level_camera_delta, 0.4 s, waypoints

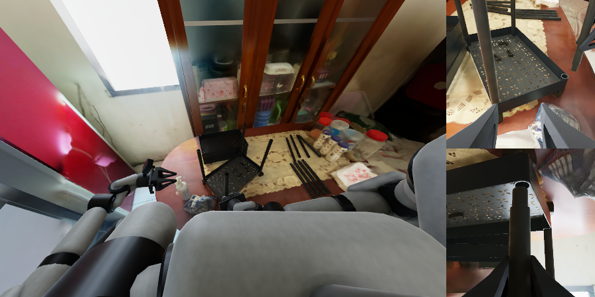R 15 541 225, -28 72 64, -92 0 -39, 15. L -218 485 294, 93 25 26, 27 -1 -96, 33. Base. Camera 691, 0 72 70, 100 0 0

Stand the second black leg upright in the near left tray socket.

R498506507501499501485 L500500500499500501502 B500500501
